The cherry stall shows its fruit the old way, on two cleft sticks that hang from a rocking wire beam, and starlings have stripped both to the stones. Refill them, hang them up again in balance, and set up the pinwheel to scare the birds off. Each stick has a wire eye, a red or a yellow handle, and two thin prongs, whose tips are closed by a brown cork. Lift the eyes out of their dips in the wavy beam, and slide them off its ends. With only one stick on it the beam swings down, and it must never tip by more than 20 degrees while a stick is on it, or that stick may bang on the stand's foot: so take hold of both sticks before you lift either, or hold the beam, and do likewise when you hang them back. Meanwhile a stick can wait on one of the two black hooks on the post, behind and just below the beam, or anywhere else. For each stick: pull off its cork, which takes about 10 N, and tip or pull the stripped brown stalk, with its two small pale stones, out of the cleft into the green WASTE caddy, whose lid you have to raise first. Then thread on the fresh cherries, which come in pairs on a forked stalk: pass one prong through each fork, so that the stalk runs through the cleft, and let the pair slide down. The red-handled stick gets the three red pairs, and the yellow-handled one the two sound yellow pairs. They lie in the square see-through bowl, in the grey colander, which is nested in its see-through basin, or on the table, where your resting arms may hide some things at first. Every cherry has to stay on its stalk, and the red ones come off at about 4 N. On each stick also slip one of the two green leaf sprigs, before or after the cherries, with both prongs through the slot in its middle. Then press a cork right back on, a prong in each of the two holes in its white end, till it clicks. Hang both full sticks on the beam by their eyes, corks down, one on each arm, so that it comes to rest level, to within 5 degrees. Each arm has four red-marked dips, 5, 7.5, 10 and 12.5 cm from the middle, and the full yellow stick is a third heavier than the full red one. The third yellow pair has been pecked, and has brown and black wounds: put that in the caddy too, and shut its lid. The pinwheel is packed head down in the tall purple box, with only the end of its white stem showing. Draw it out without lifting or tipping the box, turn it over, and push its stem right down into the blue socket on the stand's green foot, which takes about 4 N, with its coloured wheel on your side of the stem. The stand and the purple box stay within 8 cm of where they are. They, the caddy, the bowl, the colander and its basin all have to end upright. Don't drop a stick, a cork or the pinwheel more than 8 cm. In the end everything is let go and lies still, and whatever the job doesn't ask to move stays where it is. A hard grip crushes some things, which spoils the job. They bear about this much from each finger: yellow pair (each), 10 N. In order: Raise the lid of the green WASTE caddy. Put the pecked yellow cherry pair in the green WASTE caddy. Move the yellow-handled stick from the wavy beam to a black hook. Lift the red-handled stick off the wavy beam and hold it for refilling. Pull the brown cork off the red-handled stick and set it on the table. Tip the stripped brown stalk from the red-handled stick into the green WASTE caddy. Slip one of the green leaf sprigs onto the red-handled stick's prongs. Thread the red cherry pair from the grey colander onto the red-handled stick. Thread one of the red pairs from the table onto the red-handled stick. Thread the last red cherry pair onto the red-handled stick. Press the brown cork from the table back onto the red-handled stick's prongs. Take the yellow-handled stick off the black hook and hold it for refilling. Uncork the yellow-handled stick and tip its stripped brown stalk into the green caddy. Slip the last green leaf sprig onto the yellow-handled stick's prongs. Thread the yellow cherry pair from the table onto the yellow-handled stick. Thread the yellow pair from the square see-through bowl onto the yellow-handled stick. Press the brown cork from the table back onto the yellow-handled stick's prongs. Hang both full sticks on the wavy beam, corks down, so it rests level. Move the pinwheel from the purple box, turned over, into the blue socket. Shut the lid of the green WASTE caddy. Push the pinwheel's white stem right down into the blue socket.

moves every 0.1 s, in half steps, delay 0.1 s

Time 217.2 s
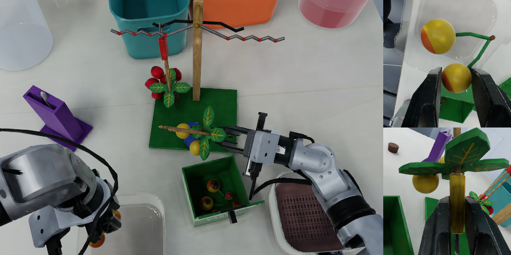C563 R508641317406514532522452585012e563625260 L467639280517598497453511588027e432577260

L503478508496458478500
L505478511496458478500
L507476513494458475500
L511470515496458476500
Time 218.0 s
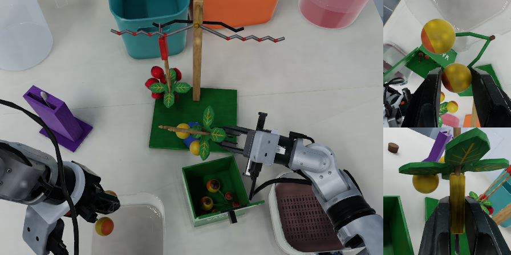C563 R508641317406514532522452585012e563625260 L469629285540591510422528556027e429574253

L544422546494458475500
L553406555494458473500
L557400559494458473500
L559394564496458474500
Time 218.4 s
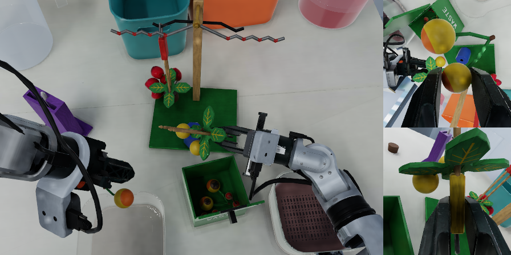C563 R508641317406514532522452585012e563625260 L478614294547586520415538536027e437569254

L558392568496456474500
L543420554498466476500e546496524
L531450537500478482500e516510522
L520472522499488486500
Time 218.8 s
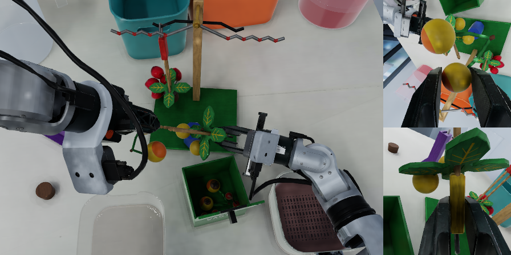C563 R508641317406514532522452585012e563625260 L485601303550582528413547517027e447565257

L525480516501494490500
L521486516501494492500
L517488516501494494500
L515488515501494494500e499510512
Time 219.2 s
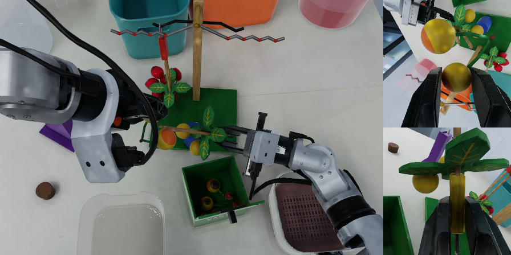C563 R508641317406514532522452585012e563625260 L489599305552580529414549516027e447567259

L512490517501494494500e495512514
L513488511503496492500
L512488505503498494500
L506494503
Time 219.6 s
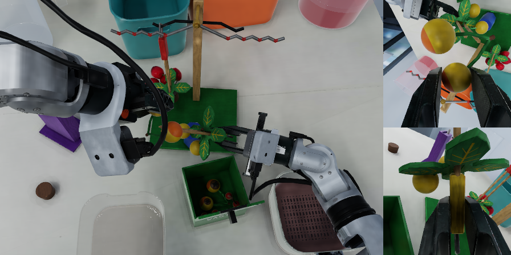C563 R508641317406514532522452585012e563625260 L490599307552580531415550513027e447568260

L504494502
L504494502
L504492502
L504494502
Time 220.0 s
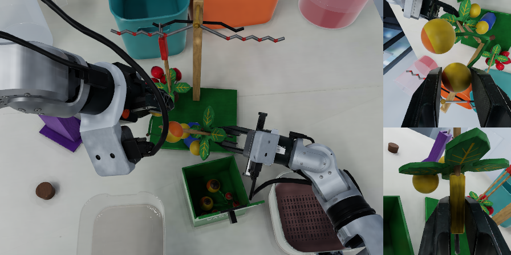C563 R508640317406514532522452585012e563625260 L490598307552580531415551513027e447568260

L502496502
hold
hold
hold
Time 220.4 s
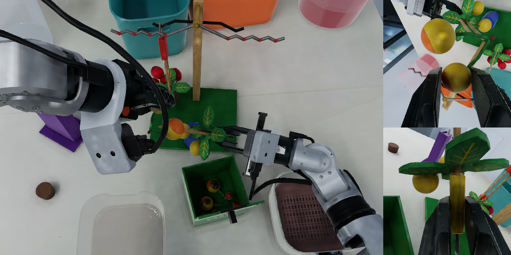C563 R508640317406514532522452585012e563625260 L491598307553579532415551513027e447568260

hold
L508516505
L515528509
L517534512
L515530511
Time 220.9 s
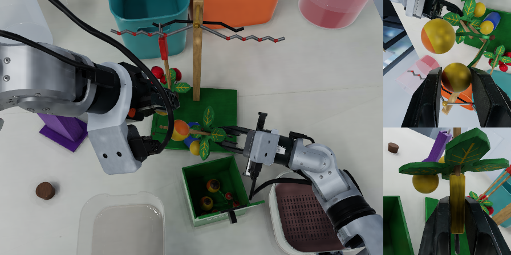C563 R508640317406514532522452585012e563625260 L493601308553579531415552513027e448568261

L513524509
L513522509
L513522509
L513522509
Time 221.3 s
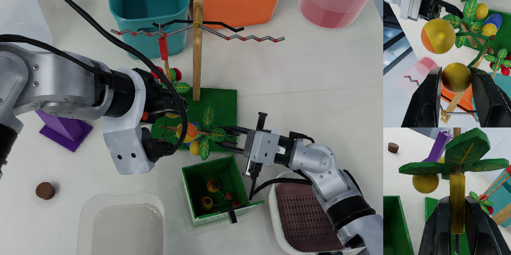C563 R508640317406514532522452585012e563625260 L495605309553579531415552513027e449569262

L511518509
L509514509
L507512507
L507512507
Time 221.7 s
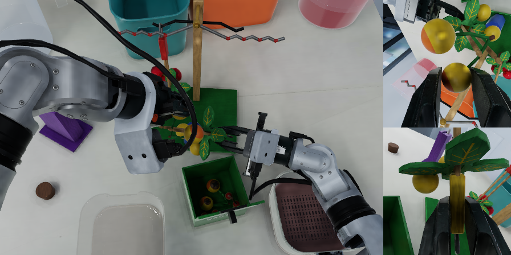C563 R508640317406514532522452585012e563625260 L497608310553579531415552513027e450570263

L507514507
L509514507
L505510507
L504506504502500500516
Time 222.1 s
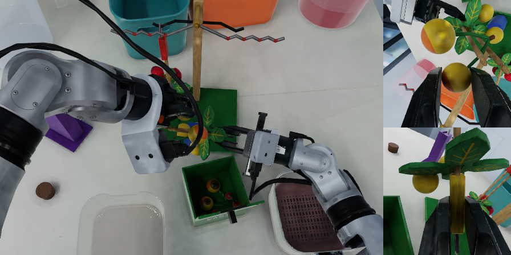C563 R508640317406514532522452585012e563625260 L499611311553579530415551513027e451571264

L500500504502500500516
L500500502502500500510
hold
hold
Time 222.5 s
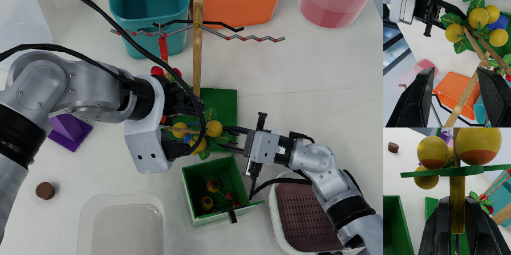C563 R508641317406514532522452585012e563625260 L499611311553579531415552513042e451571265

hold
hold
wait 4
L473464486
L448428471
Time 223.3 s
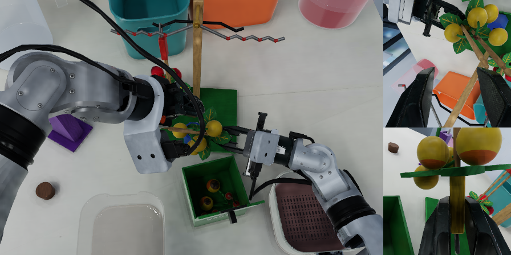C563 R508641317406514532521452585012e563625260 L498610311552579532415551513042e450570263

L431452468493496505500
L428504475487492511500
L427538483485488515500
L431550486484488517500
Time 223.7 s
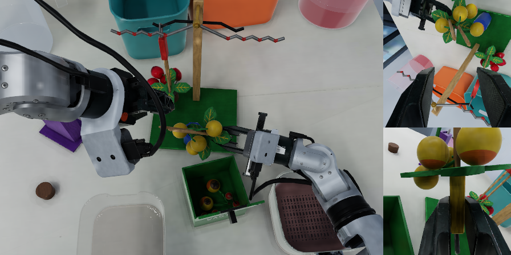C563 R508641317406514532521452585012e563625260 L486604307549582531413549507042e444569259

L431558488484488519500
L431562490482488518500e464520499
L450546493487490513500e472520501
L454540494489492511500
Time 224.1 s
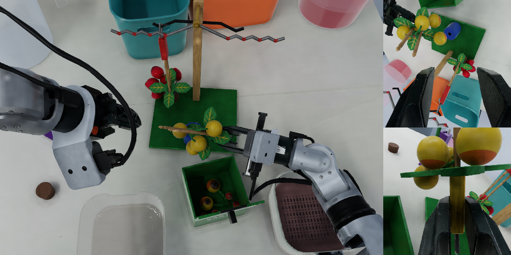C563 R508641317406514532521452585012e563625260 L474613305539588527409541496042e439570258

L453542492491492513500
L437556490487488515500
L453544492489492513500
L453546492487492513505
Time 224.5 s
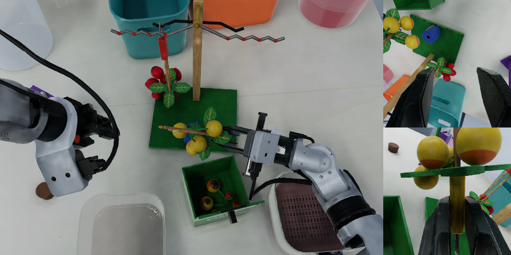C563 R508641317406514532521452585012e563625260 L465620304532592525407535489042e435573258

L447550491487490513505
L433558490485488515500
L453542492489492511500e482524504
L453542492487492513500e483526507
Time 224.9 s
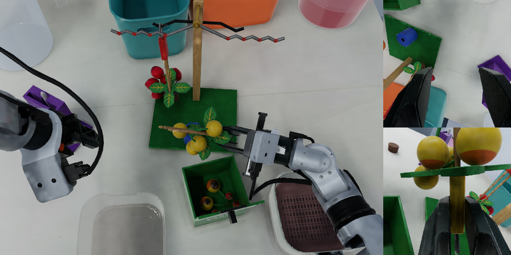C563 R508641317406514532521452585012e563625260 L456628303524595519406528480046e432576258

L448542493489490513500
L438548492487490515500
L456534494491494511500
L454536494489494511500
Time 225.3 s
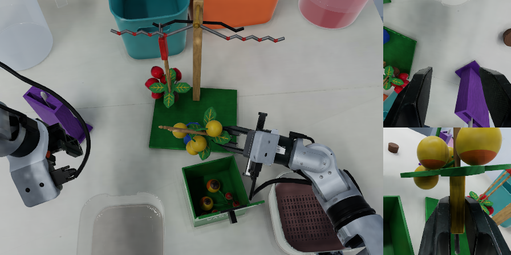C563 R508641317406514532521452585012e563625260 L446635302516598514406519472046e429580259

L449544491489492513500
L435556490484488517500
L455538492489492511500
L450538493489492511505
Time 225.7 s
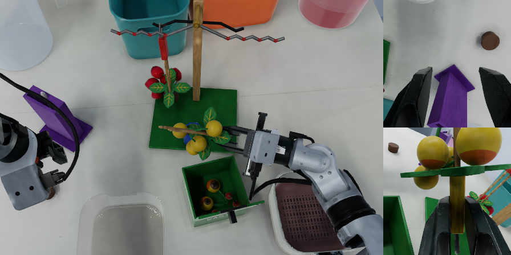C563 R508641317406514532521452585012e563625260 L438642301509599509407511466046e429584261

L447544491489492513505
L439550490487490515500
L456534494491494511500
L472534495493496507500
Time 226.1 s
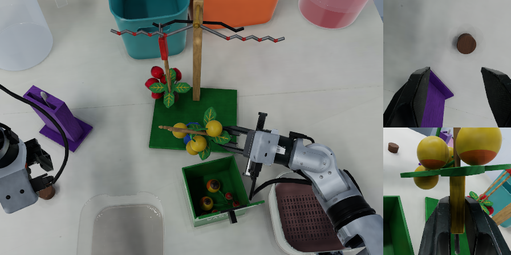C563 R508641317406514532522452585012e563625260 L429649300501600503408502460051e428589263

L484536497496498504500
L488540497
L490532499498500504500
L492526499
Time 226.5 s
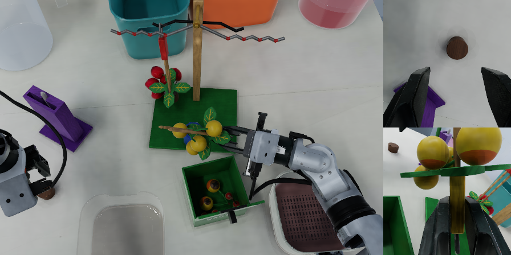C563 R508641317406514532522452585012e563625260 L427655299501600501409501459051e429592265

L494522499
L494520497498500504500
L494520497
L494520495
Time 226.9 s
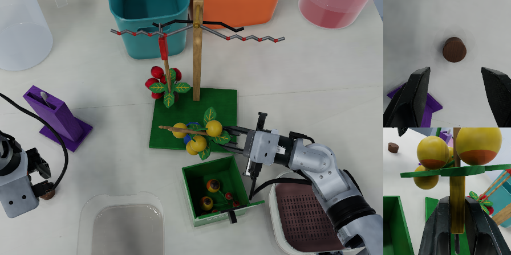C563 R508641317406514532522452585012e563625260 L426658299500600501409500458051e429593265

L496520496
L496514498
L498508498
L498504496
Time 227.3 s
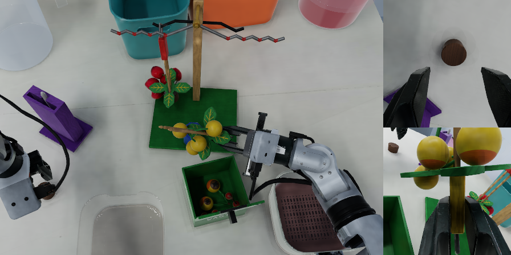C563 R508641317406514532522452585012e563625260 L426660299499600501409500458051e429595266

L498504496
L498504496
L498504496
L498504496
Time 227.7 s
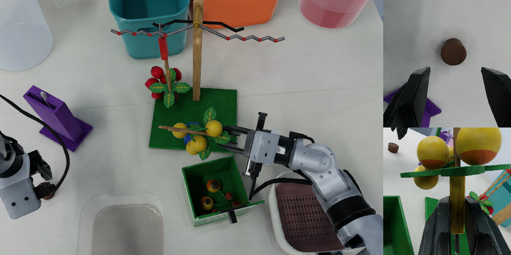C563 R508641317406514532522452585012e563625260 L426660299499600501409500459051e429595266

L500504496
L498502498
hold
hold
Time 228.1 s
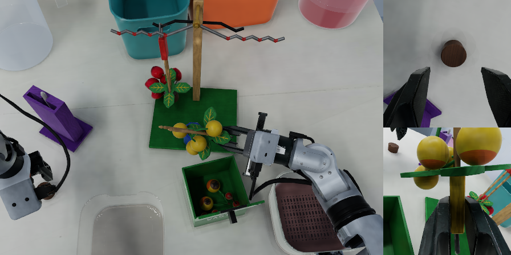C563 R508641317406514532522452585012e563625260 L426660299499600500409499459051e429595266

hold
hold
L502530498
L504558500
L506564503
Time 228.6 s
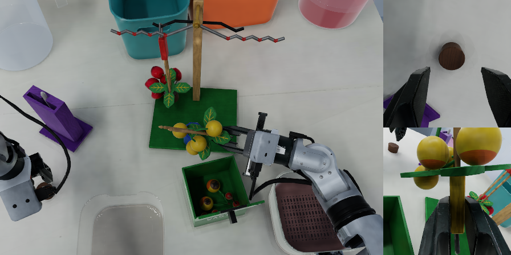C563 R508641317406514532522452585012e563625260 L425665298499600498409498459051e429597266

L507550509
L501524510504498500461
L501508508502498500461
L499498508502498500474
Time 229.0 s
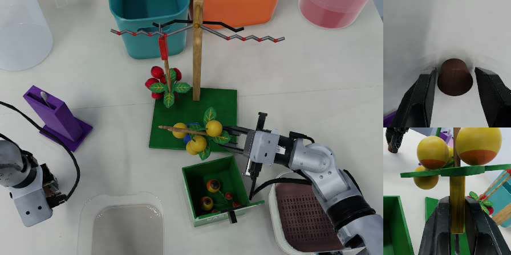C563 R508641317406514532522452585012e563625260 L426672298498600499409498459031e430601268

L502498504502500498481
L502500502502500498481
L502498500500500498481
L500454502
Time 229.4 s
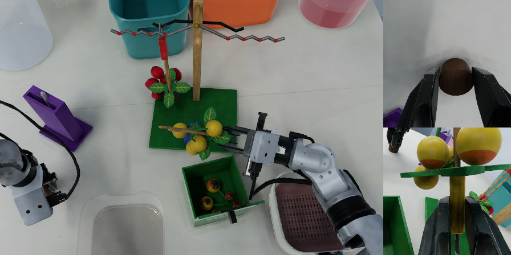C563 R508641317406514532522452585012e563625260 L426672298499600499409498459031e430599267

L500408502
L520382502503500492490
L541390494503502488490
L569404494508502481490
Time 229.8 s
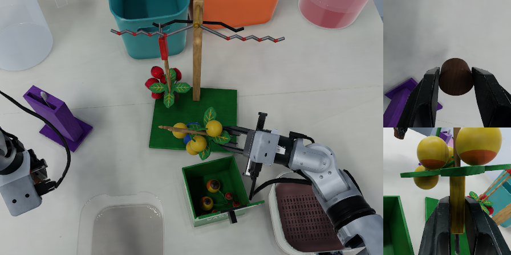C563 R508641317406514532522452585012e563625260 L428653301500600503409501458031e429591264

L589414496510502475490
L600422499511502471490
L604422501511502469490e494472473
L604420503513502469490e496476478
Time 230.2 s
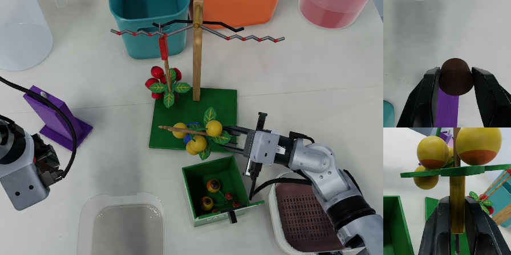C563 R508641317406514532522452585012e563625260 L442638301514598510410517460031e428582259

L608412508517504469490
L612408508517504469490
L608410506515504469490
L606412506515502469490
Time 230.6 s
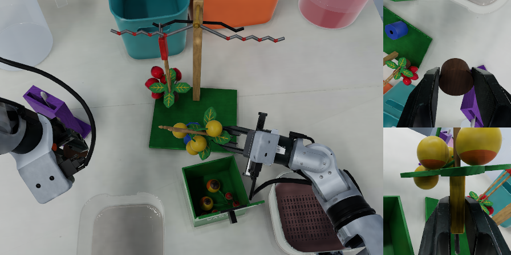C563 R508641317406514532522452585012e563625260 L459623302530593520414535463031e429577256

L608410506515504469490
L606410506515504469490
L608408504517504467490
L582438505512502475490e514492505
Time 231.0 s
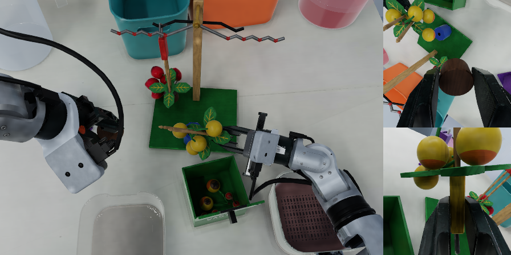C563 R508641317406514532522452585012e563625260 L476609304545585528420552469031e432573255

L556470505507502485490e507500509
L538490503503502490490
L530494503505502494490
L526498504
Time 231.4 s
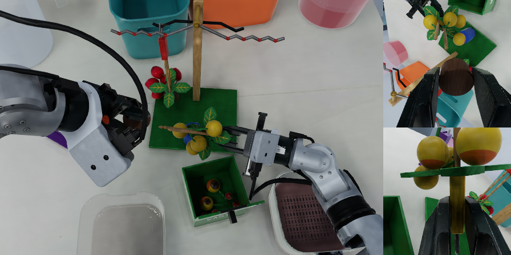C563 R508641317406514532522452585012e563625260 L484605305550581530424558471031e434572256

L524498504
L524498504502502496490
L518496504
L512496503
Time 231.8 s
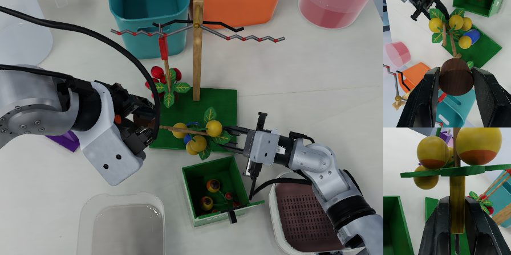C563 R508641317406514532522452585012e563625260 L486606306551580531424559471031e435572257

L510496499
L508496499
L508496499
L508496499
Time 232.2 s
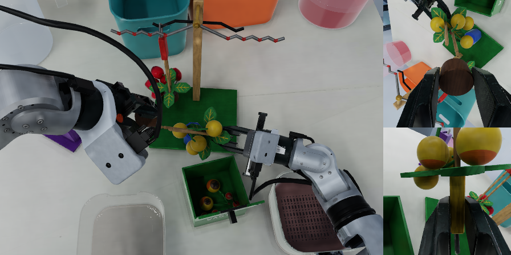C563 R508641317406514532522452585012e563625260 L487606306551580531425559471031e435572257

L506498499
hold
hold
hold
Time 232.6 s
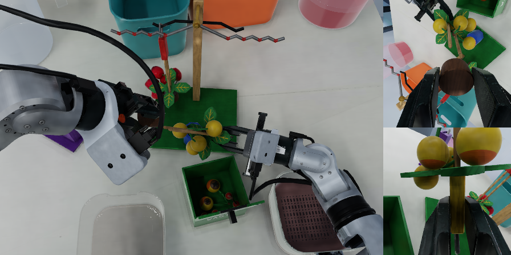C563 R508641317406514532522452585012e563625260 L487605306552580531425560472031e435572257

hold
L503500494
L505502488
L505502484502502498490
L505500484
L503502484
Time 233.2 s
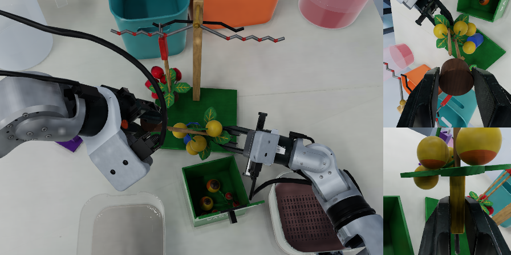C563 R508641317406514532522452585012e563625260 L489606303553579531425561473031e435572256

L503502486
L501502494
hold
hold
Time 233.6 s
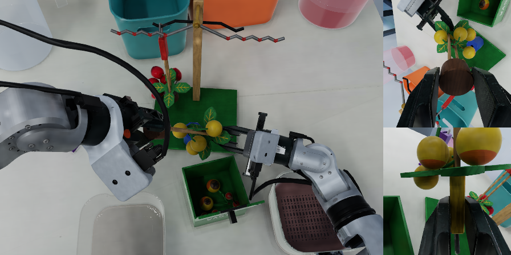C563 R508641317406514532522452585012e563625260 L489606302553579531425561473031e434571255

hold
hold
L500504502
L504508504
L506510505
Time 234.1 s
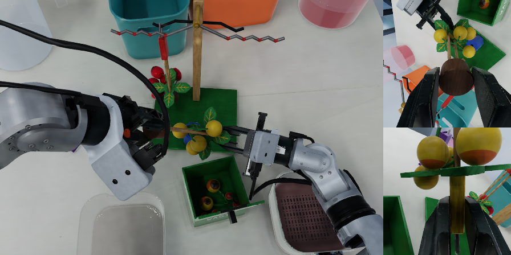C563 R508641317406514532522452585012e563625260 L489606302553579532425561473031e434571255

L508514505
L508516505
L506514505
L502508504
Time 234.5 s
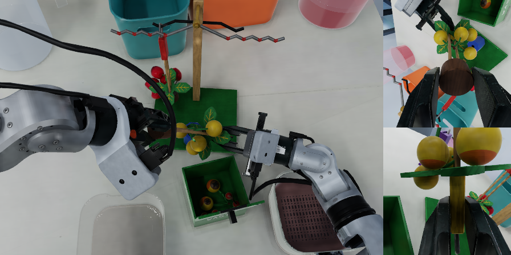C563 R508640317406514532522452585012e563625260 L491608303553579531425561474031e435571256

L500504502
L500504502
hold
hold
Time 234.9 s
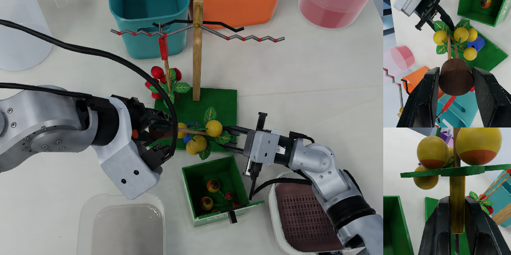C563 R508640317406514532522452585012e563625260 L491609303553579531425561473031e435572256

hold
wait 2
L502506502
L506510505
L508514505
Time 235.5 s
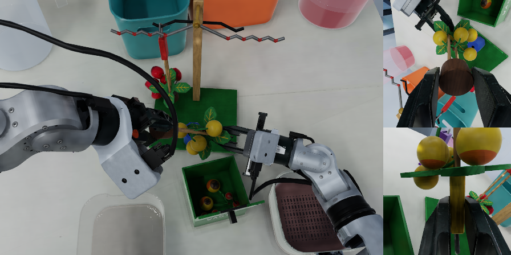C563 R509641318406514532522452585012e563625260 L491609303553579532425561473031e435572257

L510516505
R498496498 L510514503
R498496498 L510516501
R496494496 L512516501
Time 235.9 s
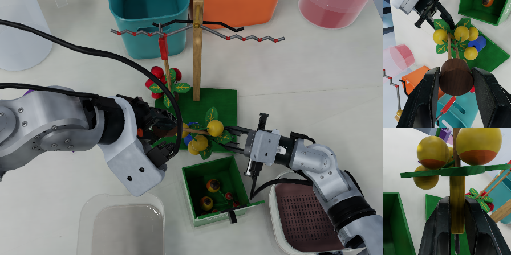C563 R509642318407515533522453585012e563625260 L492611305553578532426561473031e436572258

R494492495 L510516499
R496494498 L506510499
R494494497 L504508498
R494494497 L504508496
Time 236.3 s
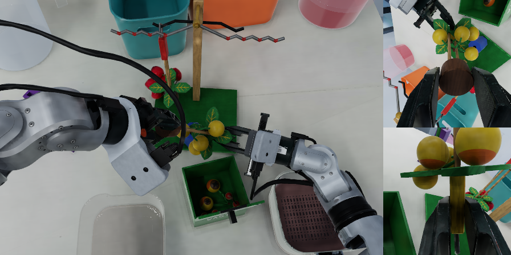C563 R509642318407515533523453585011e563625260 L493611305553578533426561473031e436572258

R494494497 L504508496
R496494498 L504508496
R496494498 L504508496
R496494498 L504508496
R496494498 L504508496
R496494498 L504508496
R496494498 L504508496
R496494498 L504508496
R496494498 L504508496
R496494498 L506508497
R496494498 L501502494
R496494498 L497496492
R496494498 L493490489
L491488489
L493492493
R506504503 L496496498
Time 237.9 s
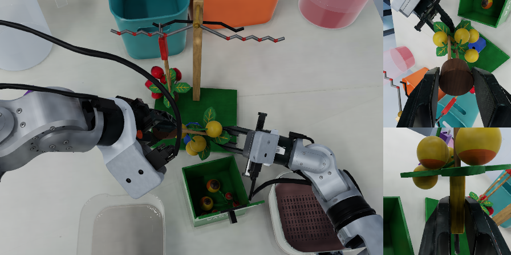C563 R508640317406513532521451585011e563625260 L492610303553579531425561474031e436572257

R506506505
R506506505
R506506505
R506506503
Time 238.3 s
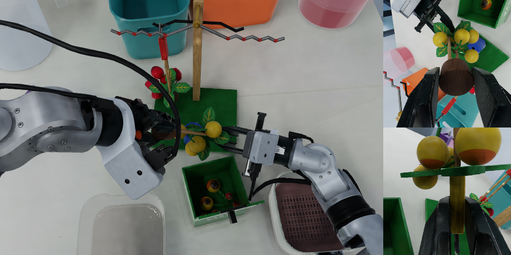C563 R508640317406513531521451585012e563625260 L492610303553579531425561474031e435572257

R506506503
R506504503
R506504503
R504504502
R504504502
R504504502
